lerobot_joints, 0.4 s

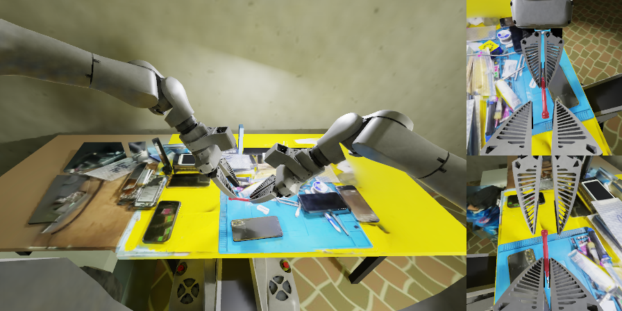R joints -64 -58 -27 -132 22 -61 54, 169 -61 94, 14 58 -80, 97 -25 0, 9. L joints -24 44 126 -105 -55 16 -45, 184 4 123, -13 -50 -86, -97 25 0, 40. Base. Camera -231 24 575, 79 -3 -61, -3 -100 1
{"right_j1.pos": -64.3, "right_j2.pos": -57.7, "right_j3.pos": -26.9, "right_j4.pos": -132.2, "right_j5.pos": 22.1, "right_j6.pos": -61.1, "right_j7.pos": 54.1, "right_grip.pos": 7, "left_j1.pos": -23.9, "left_j2.pos": 43.7, "left_j3.pos": 126.4, "left_j4.pos": -105.0, "left_j5.pos": -55.3, "left_j6.pos": 16.5, "left_j7.pos": -45.1, "left_grip.pos": 33, "forward.pos": 0.0, "left.pos": 0.0, "turn_left.pos": 0.0}

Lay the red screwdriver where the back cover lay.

{"right_j1.pos": -63.7, "right_j2.pos": -58.3, "right_j3.pos": -27.3, "right_j4.pos": -132.2, "right_j5.pos": 23.2, "right_j6.pos": -60.9, "right_j7.pos": 53.4, "right_grip.pos": 2, "left_j1.pos": -21.4, "left_j2.pos": 43.1, "left_j3.pos": 125.3, "left_j4.pos": -104.8, "left_j5.pos": -54.8, "left_j6.pos": 17.1, "left_j7.pos": -43.9, "left_grip.pos": 33, "forward.pos": 0.0, "left.pos": -0.1, "turn_left.pos": 0.0}
